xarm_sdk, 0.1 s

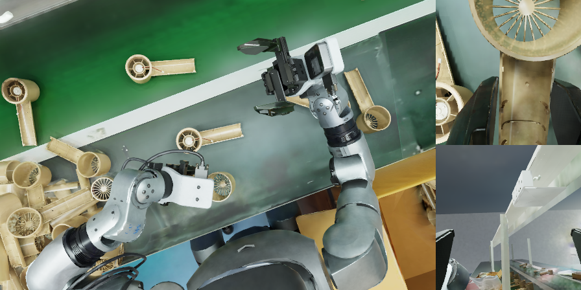R 292 -85 299, 10 74 66, 100 -7 -7, 80. L 163 56 105, -22 -45 -87, -88 47 -1, 32. Camera 222 -10 699, -1 0 -100, -33 -94 0
right.set_servo_cartesian([292.1, -85.4, 299.0, -6.3, -48.3, -89.2])
right.set_gripper_position(827)
left.set_servo_cartesian([163.1, 56.3, 104.8, -179.1, -29.9, -118.2])
left.set_gripper_position(335)

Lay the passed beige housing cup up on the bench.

right.set_servo_cartesian([292.1, -85.4, 298.9, -6.3, -48.3, -89.2])
right.set_gripper_position(832)
left.set_servo_cartesian([152.4, 64.7, 65.4, -180.2, -23.0, -119.1])
left.set_gripper_position(167)
